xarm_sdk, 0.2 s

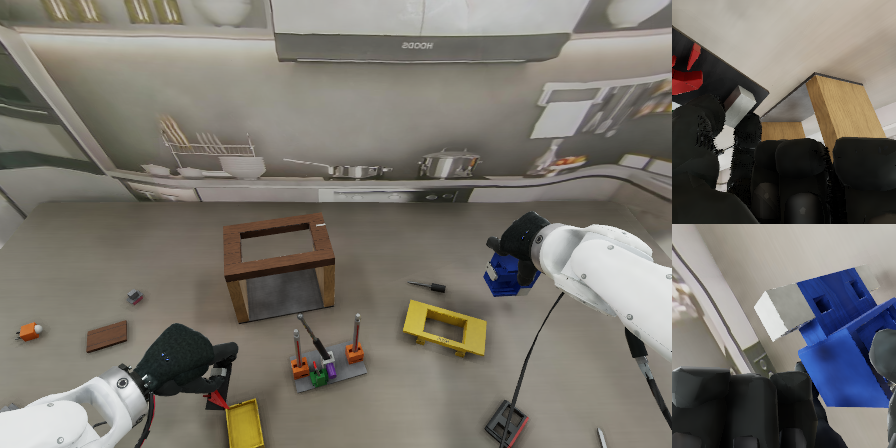R 578 -347 153, 9 -26 -96, -99 -15 -6, 48, tips -30 -119 182, -27 -182 182, -15 -132 119, 0 -126 108, 13 -127 98. L 380 175 82, 3 -55 -83, 98 -16 14, 11, tips -7 142 186, -4 161 175, -9 142 118, 2 139 106, 16 129 87. Camera 96 -6 694, 72 1 -69, 3 -100 1
right.set_servo_cartesian([577.8, -347.4, 153.4, -176.6, -15.7, -82.6])
right.set_gripper_position(428)
right.move_thumb(-29.8, -118.7, 181.8)
right.move_index(-27.2, -182.4, 182.3)
right.move_middle(-14.8, -132.0, 119.0)
right.move_ring(-0.2, -126.5, 107.5)
right.move_little(12.5, -127.5, 98.0)
left.set_servo_cartesian([380.4, 175.2, 82.2, 170.4, 32.1, 75.8])
left.set_gripper_position(96)
left.move_thumb(-6.6, 142.1, 186.3)
left.move_index(-3.5, 161.1, 175.3)
left.move_middle(-9.2, 141.9, 117.9)
left.move_ring(1.9, 139.1, 106.0)
left.move_little(16.2, 129.1, 86.9)

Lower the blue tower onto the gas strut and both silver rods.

right.set_servo_cartesian([574.9, -335.5, 163.0, -177.1, -9.1, -85.4])
right.set_gripper_position(358)
right.move_little(12.6, -127.5, 98.1)
left.set_servo_cartesian([366.9, 146.1, 94.9, 166.2, 26.0, 68.2])
left.set_gripper_position(0)
left.move_index(-3.6, 161.3, 175.5)
